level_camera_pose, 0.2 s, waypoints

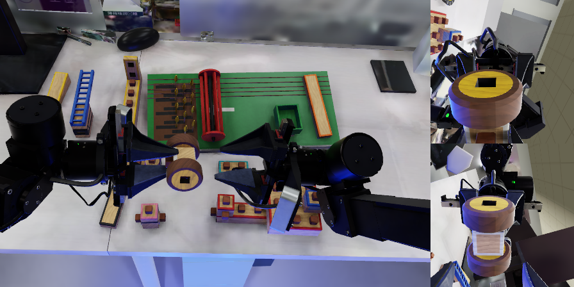R 40 477 298, -99 -11 -5, 9 -96 26, 51. L -42 473 296, 99 10 9, 7 -96 28, 31. Camera 700, 4 82 57, 100 -5 0
R510619325401489495509404526051 L489618324599510509507404528031

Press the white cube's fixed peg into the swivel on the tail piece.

R506619325401490493508404527051 L489618324599510509507404528000
